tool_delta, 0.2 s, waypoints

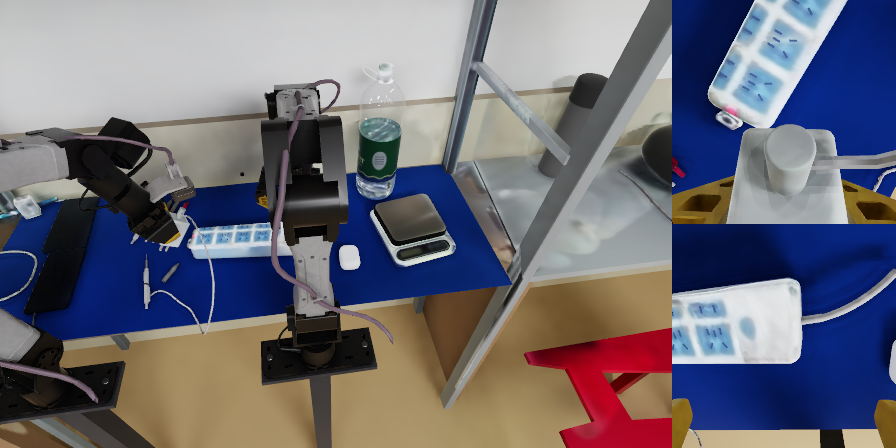R -86 576 594, -13 99 0, 99 13 -4, 93. L -327 582 535, 37 91 15, 54 -8 -84, 36. Camera 708, 0 73 69, 100 0 0

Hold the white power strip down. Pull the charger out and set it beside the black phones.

R507501480502508498501 L455478475516479472464
